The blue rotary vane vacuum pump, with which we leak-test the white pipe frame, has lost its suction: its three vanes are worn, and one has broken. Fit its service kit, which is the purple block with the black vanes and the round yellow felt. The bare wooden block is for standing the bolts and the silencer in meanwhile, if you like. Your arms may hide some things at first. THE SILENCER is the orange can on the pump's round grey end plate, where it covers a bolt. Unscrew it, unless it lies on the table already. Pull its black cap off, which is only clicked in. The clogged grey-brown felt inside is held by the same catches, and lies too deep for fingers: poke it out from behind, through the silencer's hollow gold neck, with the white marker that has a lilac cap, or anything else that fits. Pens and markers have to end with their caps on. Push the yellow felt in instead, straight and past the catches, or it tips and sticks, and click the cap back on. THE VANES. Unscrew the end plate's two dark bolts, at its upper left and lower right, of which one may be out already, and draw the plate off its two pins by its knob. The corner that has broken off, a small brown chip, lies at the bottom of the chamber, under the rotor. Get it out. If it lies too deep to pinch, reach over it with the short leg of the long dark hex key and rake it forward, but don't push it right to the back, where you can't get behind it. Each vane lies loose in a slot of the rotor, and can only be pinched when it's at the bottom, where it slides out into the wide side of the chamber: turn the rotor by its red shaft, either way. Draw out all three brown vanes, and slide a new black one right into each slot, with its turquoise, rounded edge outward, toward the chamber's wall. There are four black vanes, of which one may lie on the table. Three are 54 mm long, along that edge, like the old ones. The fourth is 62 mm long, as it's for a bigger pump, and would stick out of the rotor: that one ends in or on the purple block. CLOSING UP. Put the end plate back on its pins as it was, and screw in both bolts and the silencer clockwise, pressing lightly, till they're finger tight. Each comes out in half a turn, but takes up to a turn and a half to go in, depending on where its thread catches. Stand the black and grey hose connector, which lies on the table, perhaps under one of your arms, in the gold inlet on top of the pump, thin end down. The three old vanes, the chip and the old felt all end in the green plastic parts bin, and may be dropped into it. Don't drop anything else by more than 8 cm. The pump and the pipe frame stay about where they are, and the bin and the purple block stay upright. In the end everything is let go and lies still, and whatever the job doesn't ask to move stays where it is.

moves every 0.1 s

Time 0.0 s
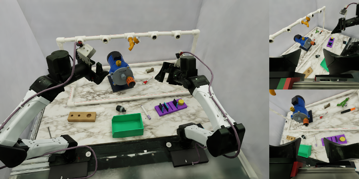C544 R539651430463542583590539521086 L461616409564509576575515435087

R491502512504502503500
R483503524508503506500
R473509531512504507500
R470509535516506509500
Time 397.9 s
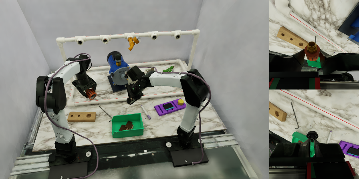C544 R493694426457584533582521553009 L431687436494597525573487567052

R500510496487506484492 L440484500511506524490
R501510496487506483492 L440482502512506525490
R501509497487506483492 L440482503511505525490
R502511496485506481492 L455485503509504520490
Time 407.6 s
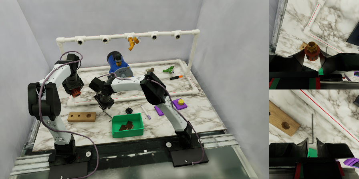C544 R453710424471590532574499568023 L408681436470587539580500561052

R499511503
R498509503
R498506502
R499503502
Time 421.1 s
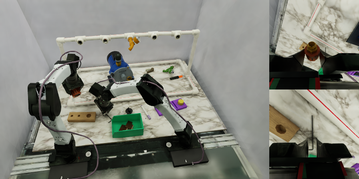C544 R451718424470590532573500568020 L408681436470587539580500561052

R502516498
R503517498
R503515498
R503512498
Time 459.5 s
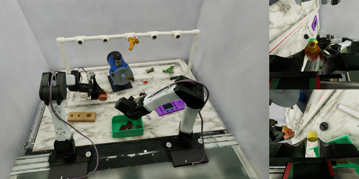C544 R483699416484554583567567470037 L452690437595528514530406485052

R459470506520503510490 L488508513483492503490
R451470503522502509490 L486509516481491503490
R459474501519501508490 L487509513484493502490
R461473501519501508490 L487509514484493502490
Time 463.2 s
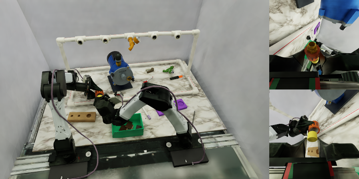C544 R447690426477511597562578506037 L444694445591537518534408518052

R498508507498498499490
R497508505
R497508506
R498508508
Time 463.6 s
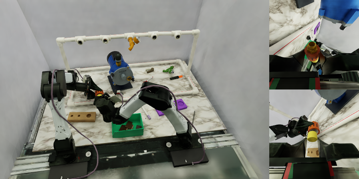C544 R447690428475512596562578506037 L444694445591537518534408518052

R498507507
R499506505
R498504502
R499504500
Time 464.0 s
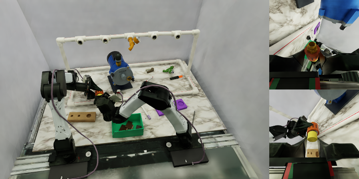C544 R446691430475513596562578505037 L444694445591537518534408518052

R499503500
R500504500
R500504500
R500504500
R500503500
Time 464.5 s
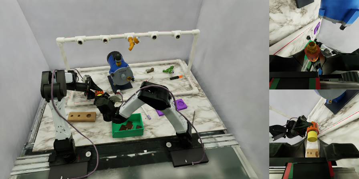C544 R446692430475513596562578505037 L444694445591537518534408518052

hold
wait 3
R500500502500499500490
R500500504
R501501505500498500490
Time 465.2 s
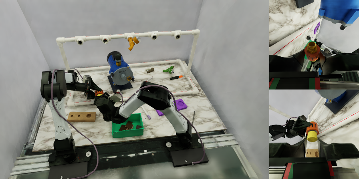C544 R446692430475513596563578506037 L444694445591537518534408518052

R501501506500498501490
R500500504
hold
hold
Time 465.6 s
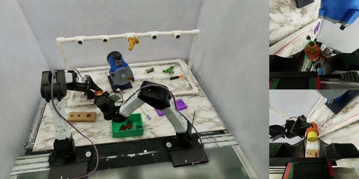C544 R446692432473514595563578506037 L444694445591537518534408518052

R502500501
R502500500
R502500500
R502500500
R502500500
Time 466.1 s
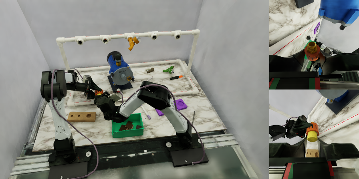C544 R446692432473513595562578507037 L444694445591537518534408518052

R502501500
R502501500
hold
hold
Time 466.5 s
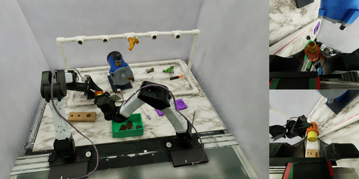C544 R446692432472513595561579507037 L444694445591537518534408518052

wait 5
R500501504
R499501506
R499501508
R498501511
R497501513
R497500514
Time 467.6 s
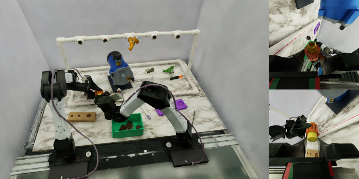C544 R446693433471514595561579507037 L444694445591537518534407517052

R497500513
R498500511
R498499509
R498499508
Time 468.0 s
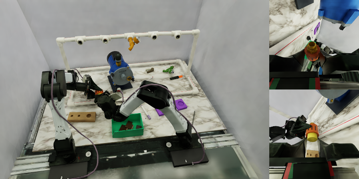C544 R446693434471514595561579507037 L444694445591537518534407517052

R498499507
R499499506
R500499503
hold
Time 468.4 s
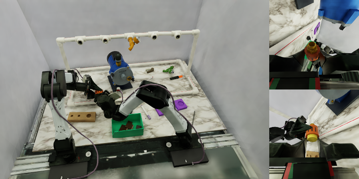C544 R445693436472513595562579507037 L444694445591537518534407517052

hold
hold
hold
R501499501500500500514
R500499501500500500511
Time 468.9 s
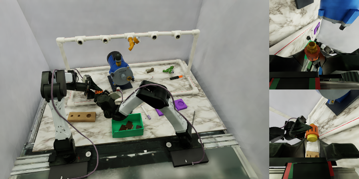C544 R445693436472514595562578507042 L444694445591537518534407517052

R501499501500500500510
R500497500
R499497500
R500497500
R501497496
R503496493501501502500
R504496490
R504496490
R505496488502502502500
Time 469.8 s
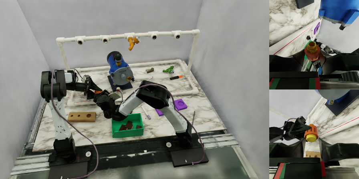C544 R446693436473514595563578507047 L444694445591537518533408518052

R506496486
R506496483
R505497481502500501500
R505497483 L500500502
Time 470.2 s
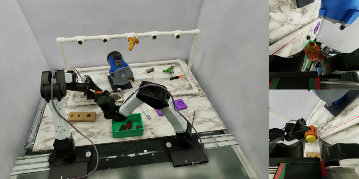C544 R447693435475512596562578506047 L444694444591537518533408519052

R504498485 L500500502
R503498486 L500500502
R502498487 L500500502
R502499487
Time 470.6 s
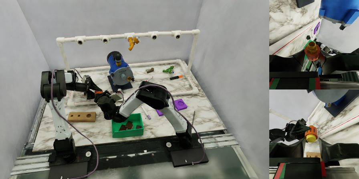C544 R447693435477511597561579506047 L444694444591537518533408519052

R502499486
R501498488
R501498492
R499497496
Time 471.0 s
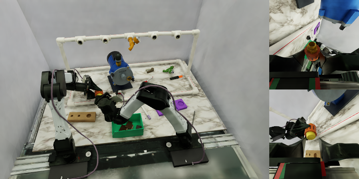C544 R448693432476511596562578507047 L444694445591537518533408518052

R499497499
R498497499
R498498499
R498500499
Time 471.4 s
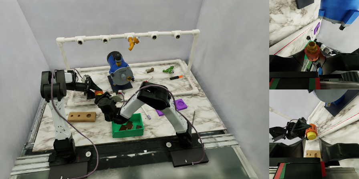C544 R448692432476510596562578507047 L444694445591537519534408518052

R498501499
R498501499
R498501499
R498500500
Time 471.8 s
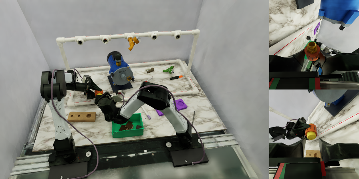C544 R448692432476511596562578507047 L444694445591537519533408518052

R498500500
hold
hold
R499500500500500500463
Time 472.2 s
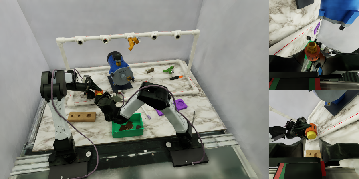C544 R448692431475511596562578507047 L444694445591537519533408518052

R499500500500500500463
R499500500500500500474
hold
hold
